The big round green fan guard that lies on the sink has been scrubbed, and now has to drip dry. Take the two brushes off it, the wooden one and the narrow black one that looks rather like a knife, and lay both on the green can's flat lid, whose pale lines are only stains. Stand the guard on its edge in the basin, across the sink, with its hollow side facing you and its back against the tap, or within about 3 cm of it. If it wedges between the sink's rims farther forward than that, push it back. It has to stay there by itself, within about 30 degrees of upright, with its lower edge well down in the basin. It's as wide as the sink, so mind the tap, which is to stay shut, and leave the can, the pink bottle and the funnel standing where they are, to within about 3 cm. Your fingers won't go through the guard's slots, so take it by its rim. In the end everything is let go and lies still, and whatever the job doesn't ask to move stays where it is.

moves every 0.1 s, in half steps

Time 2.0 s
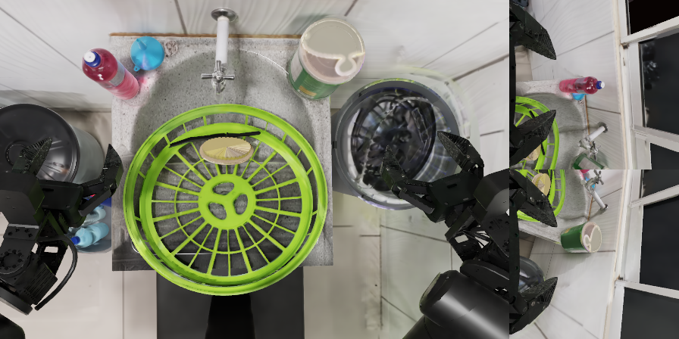C586 R576658278476556579596501529095e569650159 L434661276506558581599503490095e413647154

R472510496498486495500
R443522495493474491500
R451522494493478491500
R451522494493478491495
R439526492491472488495
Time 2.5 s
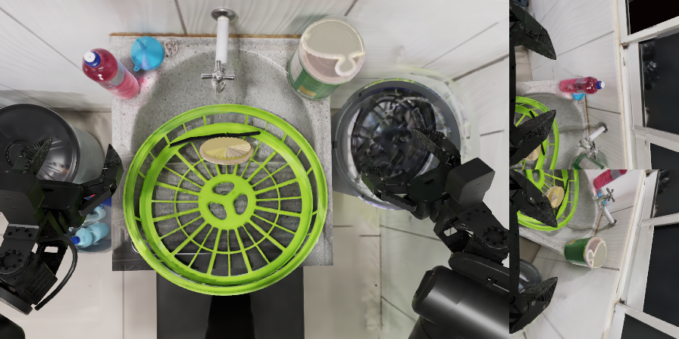C586 R564662277466562571589497546093e576648159 L434661276506558581599503490095e413647154

R450522493494476492500e549484505
R451522494494476492495e549482511
R444526491491472488500
R451520494493478491500
R453518496495478490500
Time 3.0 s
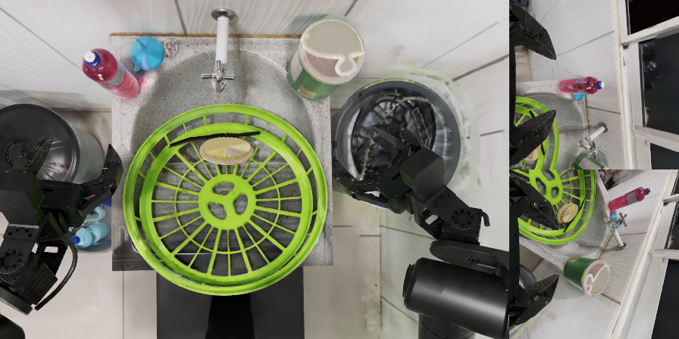C586 R551668275457569559577494564088e587644163 L434661276506558581599503490095e413647154

R443524495493472489500
R453518496494476492500
R455518497495478490495
R441522494493472489495
R453516496494476492500
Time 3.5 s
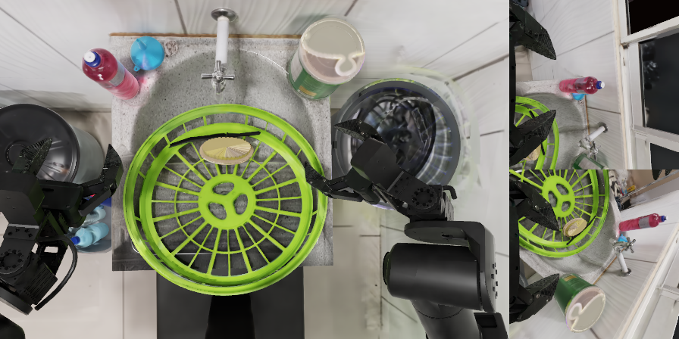C586 R537673273451575544560492580084e595642175 L434661276506558581599503490095e413647154

R454516499495478490500
R442524497493472489500
R452516498494476492500
R455516501495476490495
R444526497494472487500e495492570
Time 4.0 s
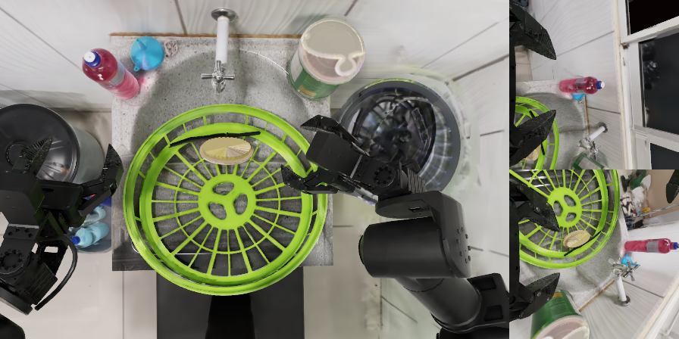C586 R524679272450582528540494591081e598639189 L434661276506558581599503490095e413647154

R461518501496480492500e491498550
R459522503496476492500
R449534499493468489500
R468522501494480492500
R471526509498490495500
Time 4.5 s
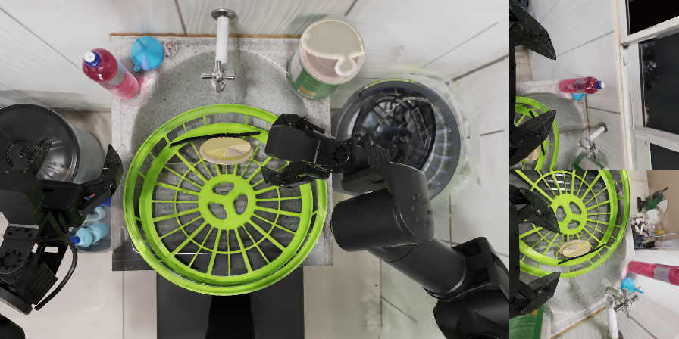C586 R514686271451586514521496598078e595637203 L434661276506558581599503490095e413647154

R460544505495488496500
R449554499491486495500
R458556504491488495500
R462560506493488495500
R468560506493488495500
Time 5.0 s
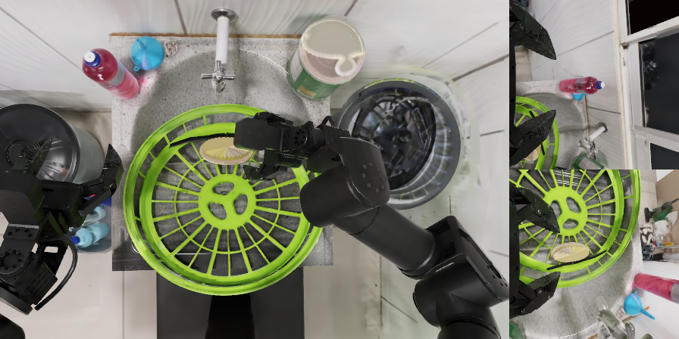C586 R504701272454589503511503599078e587639210 L434661276506558581599503490095e413647154

R477540505495492496500
R482532504496494499500
R482532504496494499500
R485534501496494499500
R486524504
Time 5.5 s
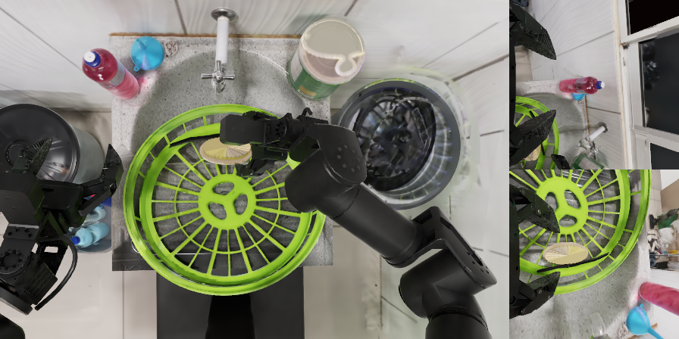C586 R500709272456590497505506600078e581640213 L434661276506558581599503490095e413647154

R490520503499498497500
R491516501497496497500
R491512501
R494510504
R493512502
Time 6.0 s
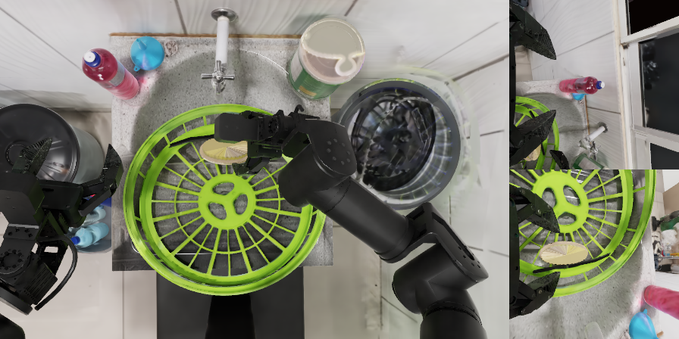C586 R498713273457590495503507600078e578641215 L434661276506558581599503490095e413647154

R493512502498498499500
R494510500
R496506501
hold
hold
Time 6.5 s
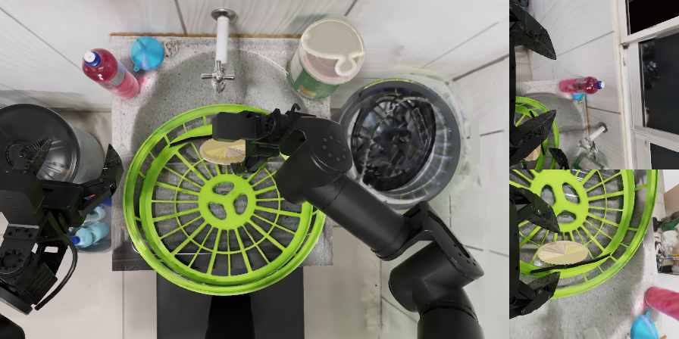C586 R498715273458590494503508600078e576641216 L434661276506558581599503490095e413647154

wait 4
R494524500496498501500
R487550500491496501500
R485562499489496500500
R483562500492498499500
R489538500
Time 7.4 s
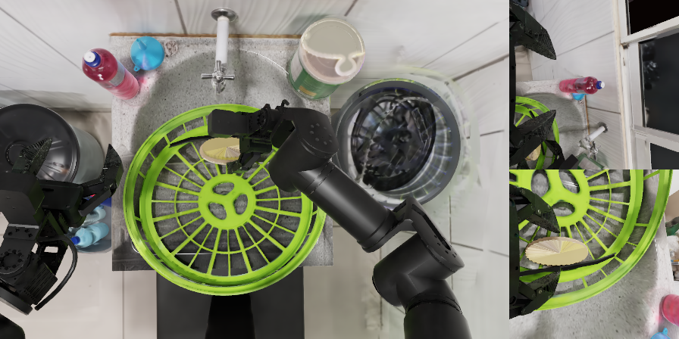C586 R494727273457589487500514599078e570642218 L434661276506558581599503490095e413647154

R492518497
R496510501
R498510499
R499508497
R497510497
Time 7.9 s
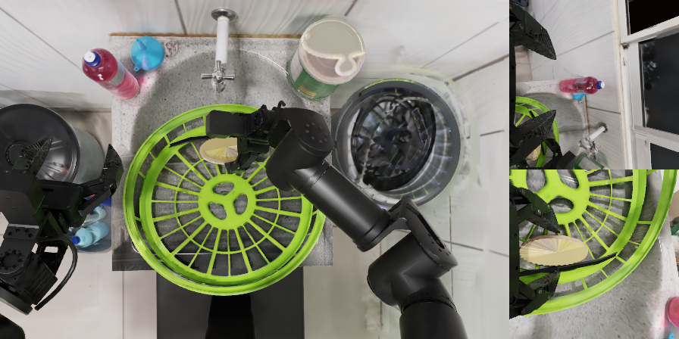C586 R493730273457590487500514599078e568642218 L434661276506558581599503490095e413647154

R497508497497500501460
R499504496497500501460e502496507
R501500498500500500460
R510508497501500496460
R510508497499500496460
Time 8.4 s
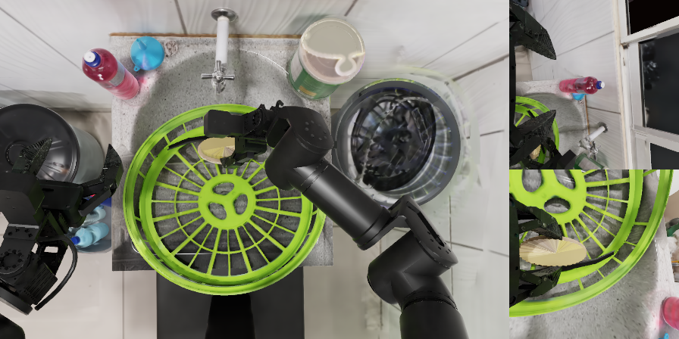C586 R492729273456589486499515599052e569641219 L434661276506558581599503490095e413647154

R510508497499500497460
R510508497499500497460
R522462493507502498490
R533414490518502498490
R522436493513500500490
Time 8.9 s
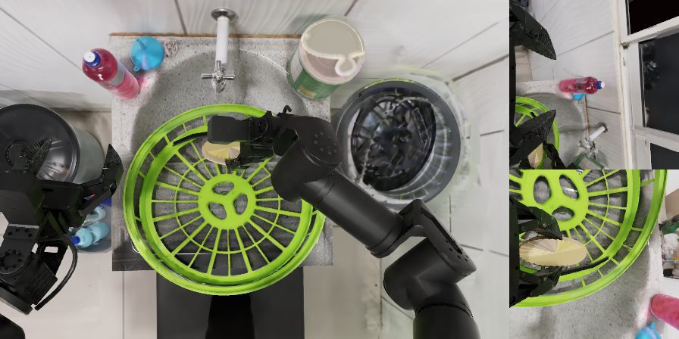C586 R495720272457590493500508600052e575641216 L434661276506558581599503490095e413647154

R510480495
R506502496
hold
hold
hold
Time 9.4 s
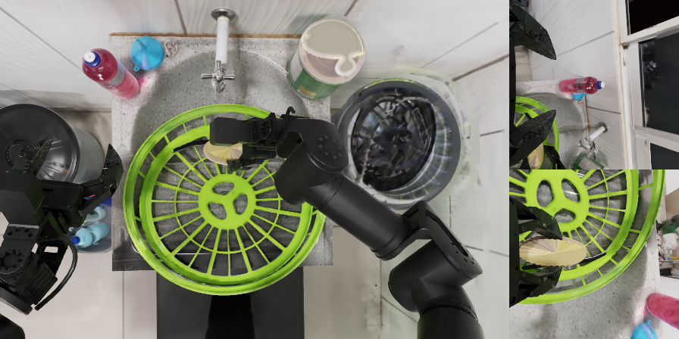C586 R496719272457590493500507600052e577641216 L434661276506558581599503490095e413647154

hold
hold
hold
hold
hold
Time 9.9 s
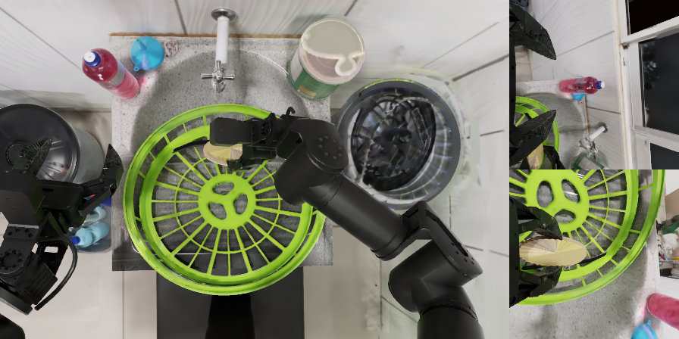C586 R496719272457590493500508600052e578640216 L434661276506558581599503490095e413647154

R525462502502498501490
R547422506506494502490
R561404515508494501490
R562402515508496501490
R560402517508496501490
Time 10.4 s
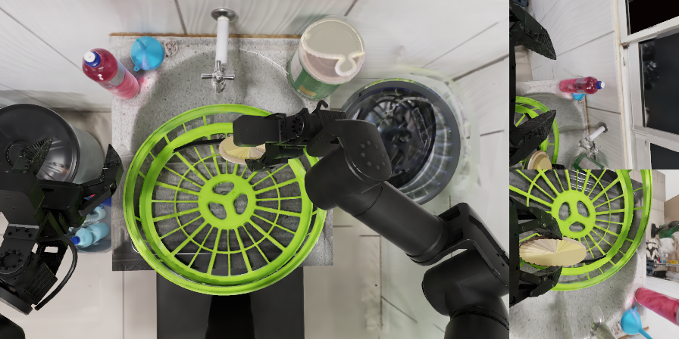C586 R507699272456590494495504600052e590634215 L434661276506558581599503490095e413647154

R561404515508496501490
R558402516510496501490
R561402515508496501490
R564406524508496501490
R565410538510494501490
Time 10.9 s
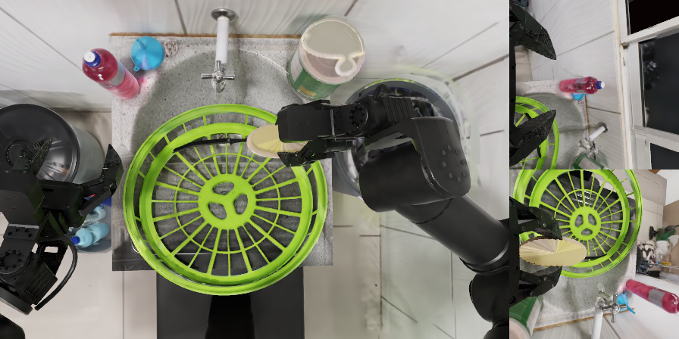C586 R522675275455589496490499599052e603624214 L434661276506558581599503490095e413647154

R564424559512492502490
R565434576514492503490e519470507
R559454574512496502490
R546466567510496501490
R540472561508494501490
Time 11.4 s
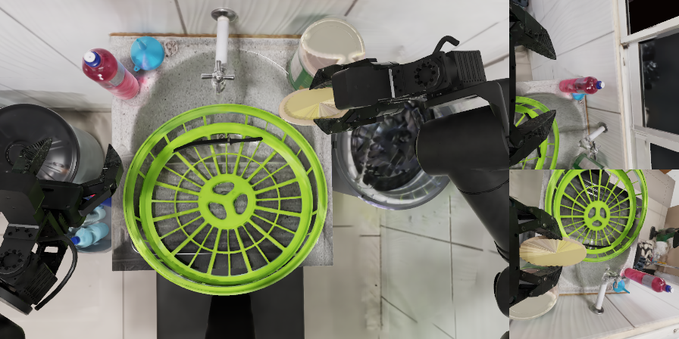C586 R536663290453588501483490598052e607617216 L434661276506558581599503490095e413647154

R524480540
R523484542
R528486554504496501490
R536484568506498502490
R522488541
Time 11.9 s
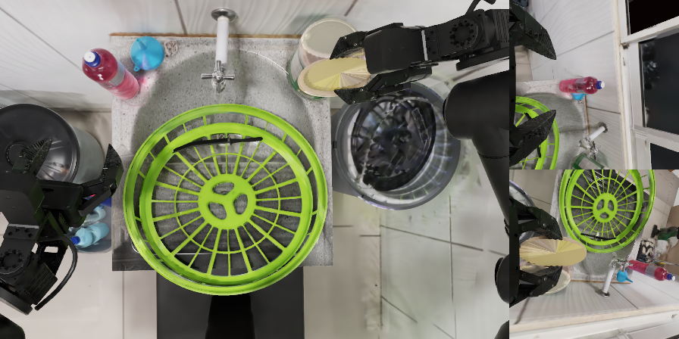C586 R544660303453588503481486597052e605614221 L434661276506558581599503490095e413647154

R518508540e492486523
R520524552e482488532
R526526558
R511524536
R500528513
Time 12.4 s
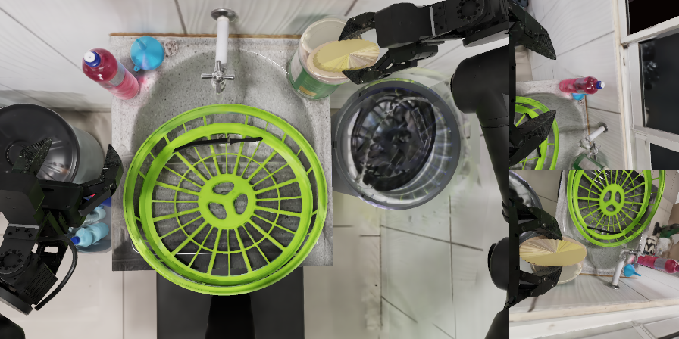C586 R548665312453588504481486597052e601613226 L434661276506558581599503490095e413647154

R495524502
R498518499
R497508501500498500520
R497502501500498500520
R497500501502500501517
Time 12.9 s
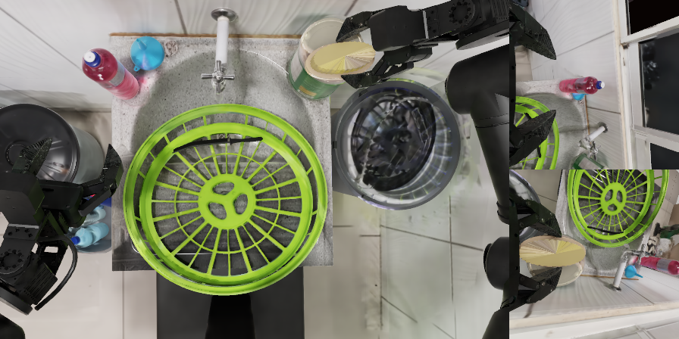C586 R548668312453588503480486597066e601614226 L434661276506558581599503490095e413647154

R499500502502500501508
hold
hold
hold
hold
R500460500
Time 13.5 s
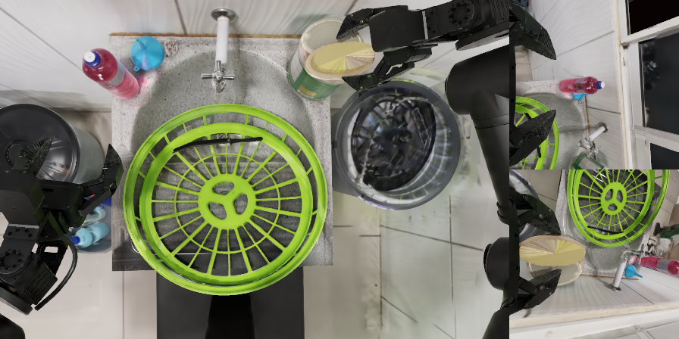C586 R548667312452588503480486597071e601614226 L434661276506558581599503490095e413647154

R500420500
R500434506
R500474506
hold
hold
R487500470498500499500
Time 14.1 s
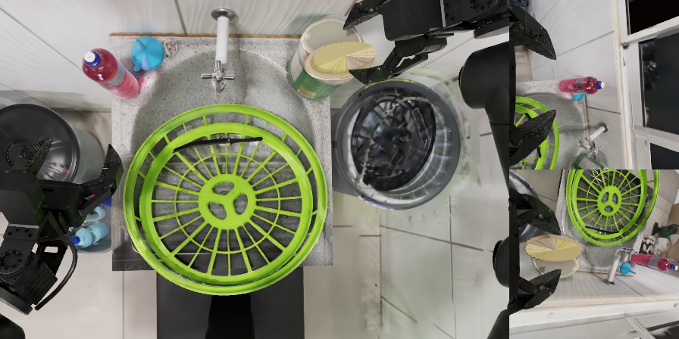C586 R547658311452588504481485597071e602611226 L434661276506558581599503490095e413647154

R475500445496502501500
R471502433
R482504454
R479516457497500501500
R468524451
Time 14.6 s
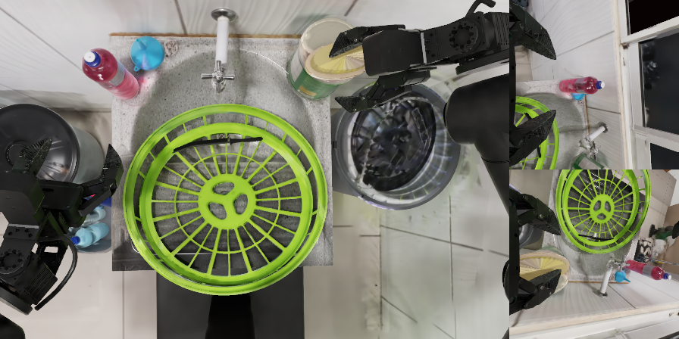C586 R540659299452588503482487598071e607613220 L434661276506558581599503490095e413647154

R459530441496502501500
R473520461
R473528469497500501482
R464540468497502501482
R455550459496502501486
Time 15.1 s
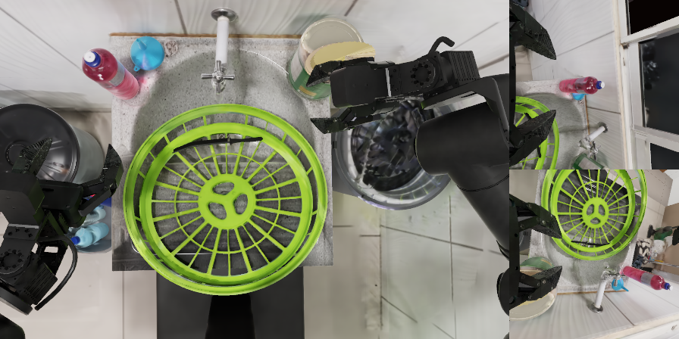C586 R532667289451587502484489598056e607617216 L434661276506558581599503490095e413647154

R466536469496500501494
R467538474496500501485
R464546477497502501486
R452556466497500503490
R468538476
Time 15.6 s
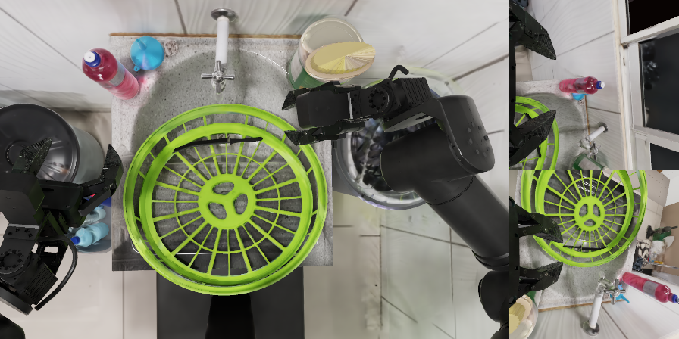C586 R523678283450587500485492599040e604623214 L434661276506558581599503490095e413647154

R471542479496500501488
R467552484496502501488
R460564475495502502491
R474546484
R479548488496502501500
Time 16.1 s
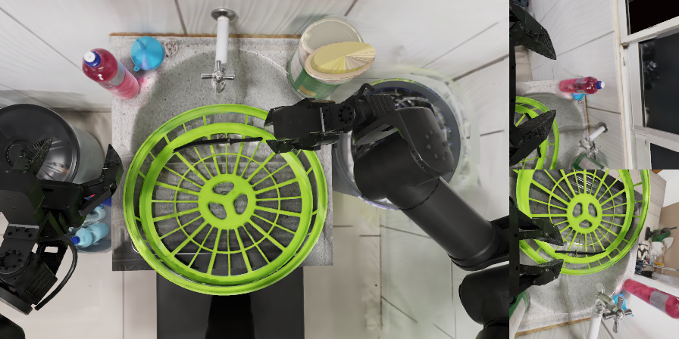C586 R516689279450586498487494599029e600628213 L434661276506558581599503490095e413647154

R476560496496502501500
R470570489493502502500
R479548493
R482548496
R480562502497502501500
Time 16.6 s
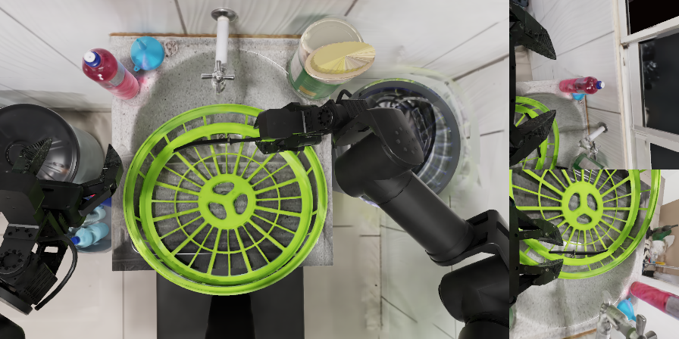C586 R511703279449586497489497599029e594633213 L434661276506558581599503490095e413647154

R478572497494502500500
R484550498
R485540501497500501500
R488536504
R489536500497502501500
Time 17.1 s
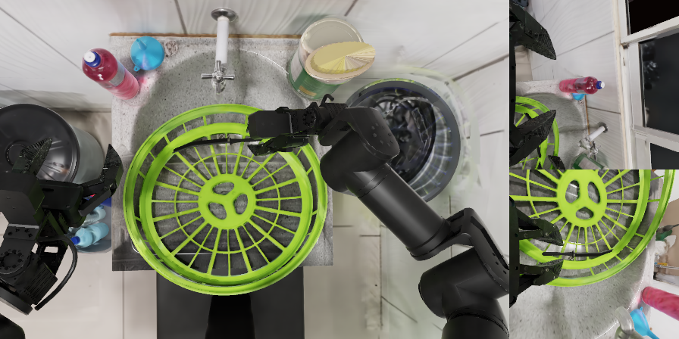C586 R508716279449586494490500599029e588636214 L434661276506558581599503490095e413647154

R491528501
R491522501
R492518499
R494516500
R495514502498500499500
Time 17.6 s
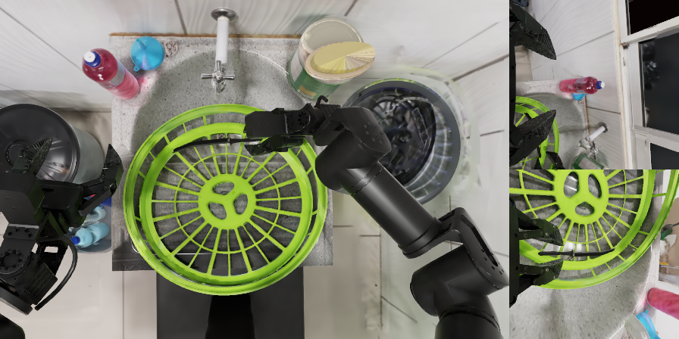C586 R507721279448585494490501600029e585638214 L434661276506558581599503490095e413647154

R496512501
R493510502
R495510502
R495508502
R497502503
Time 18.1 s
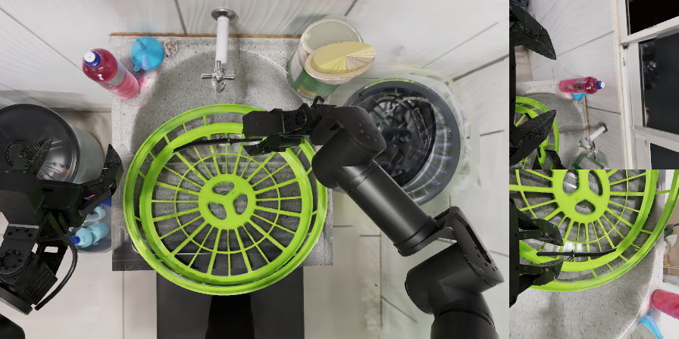C586 R506723279448585493490502599029e582639215 L434661276506558581599503490095e413647154

hold
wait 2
R493530502497500501500
R489558502496500501500
R489560500494500500500
R491532501
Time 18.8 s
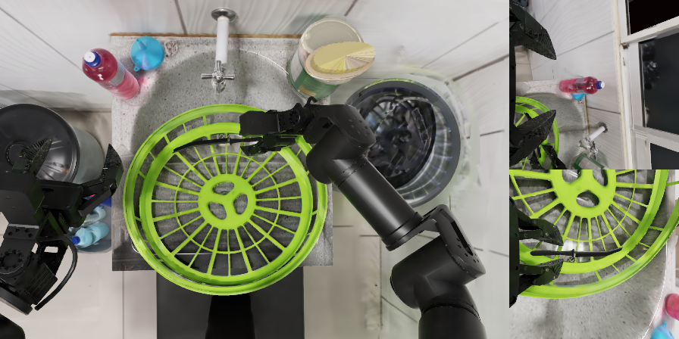C586 R504733279448585491490505599029e577640217 L434661276506558581599503490095e413647154

R497512503
R497506501
R498506499
R497506501
R498508499
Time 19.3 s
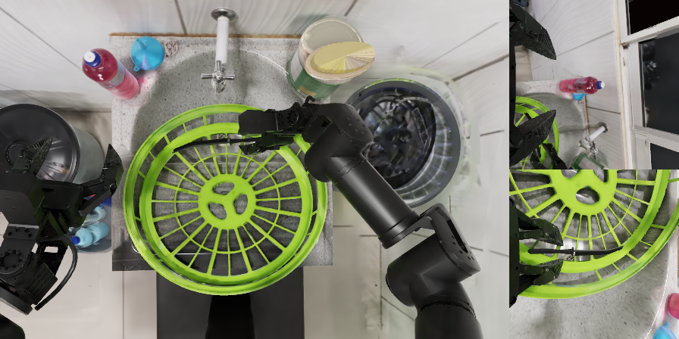C586 R503734280448585491490505599029e575640218 L434661276506558581599503490095e413647154

R501508498500500500471
R503506497498500499471
R505506498499500497480
R506506500501502498489
R507506498501502498489
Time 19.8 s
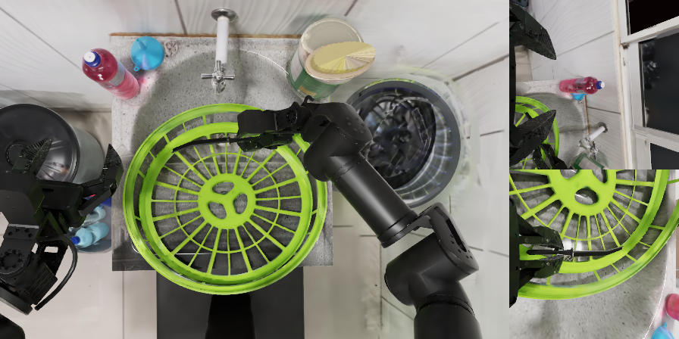C586 R503734279447584490489505599012e575640218 L434661276506558581599503490095e413647154

R505506498499502497489
R510484495501502498490
R515460495505500498490
R515446493506500500490
R513444492506500500490
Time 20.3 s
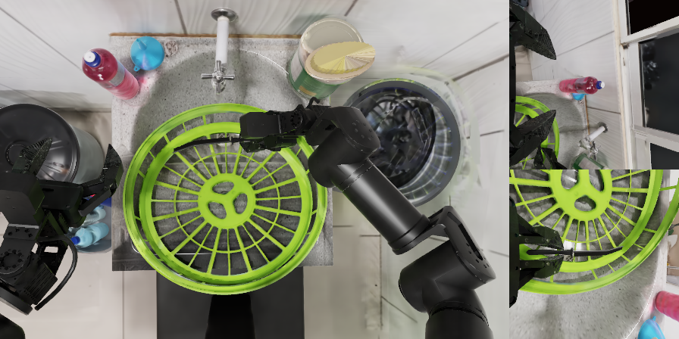C586 R505726279448585494490501599012e581639215 L434661276506558581599503490095e413647154

R511468493
R505490498
R503502497
hold
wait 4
R522460497
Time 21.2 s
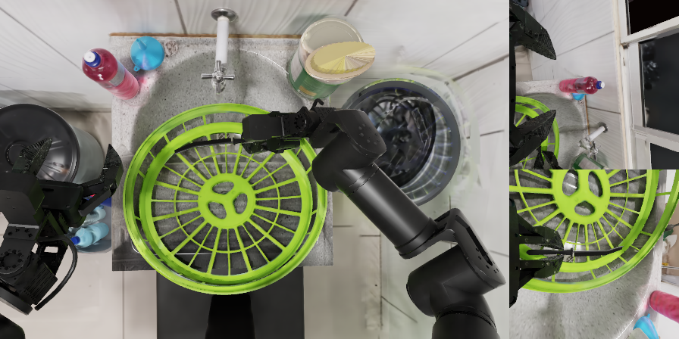C586 R506722277448585494489501599012e585638214 L434661276506558581599503490095e413647154

R544420494
R556402498504502501490
R557406495
R557408495
R558406497
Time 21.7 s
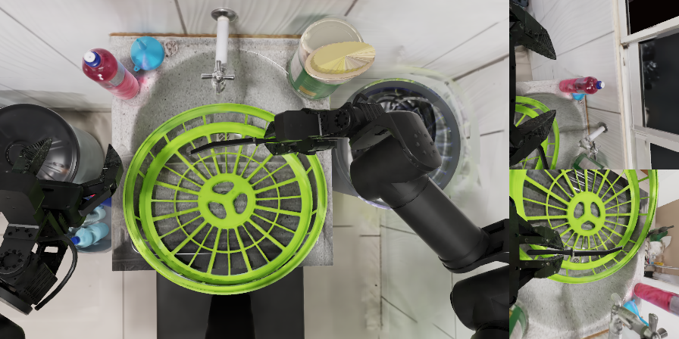C586 R519698276448585495490500600012e600630210 L434661276506558581599503490095e413647154

R560406504503502499490
R564410512e541464485
R569414520e536466487
R570416524504504501490
R571418527
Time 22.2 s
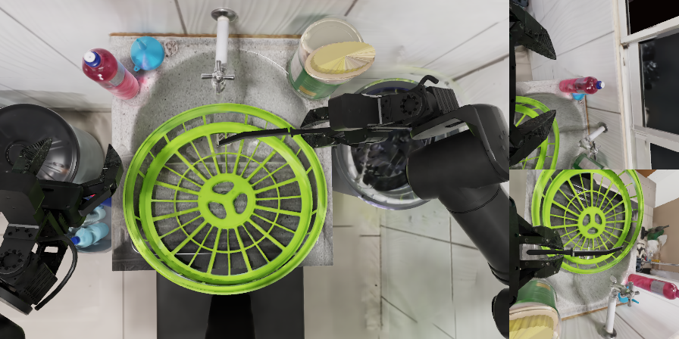C586 R535676279447585496492499600012e610620207 L434661276506558581599503490095e413647154

R573418528
R571418533
R572416538504504499490
R557436550
R545456560
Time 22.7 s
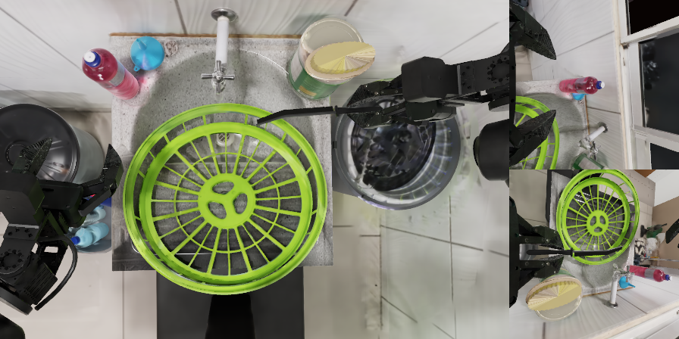C586 R552658287448585498493498600012e614611209 L434661276506558581599503490095e413647154

R532468560
R519478566502502501490
R512490574
R505494576502502501490e469486557
R501492547e486480533
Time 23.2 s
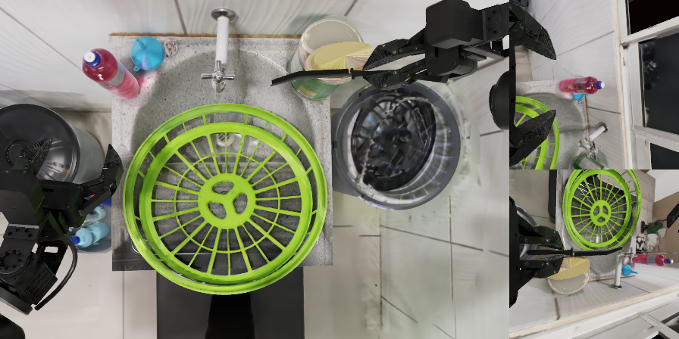C586 R557655303448585499495498600012e608610221 L434661276506558581599503490095e413647154

R504490548
R509496565
R506496574
R499494546
R500498549504502501490e475476534
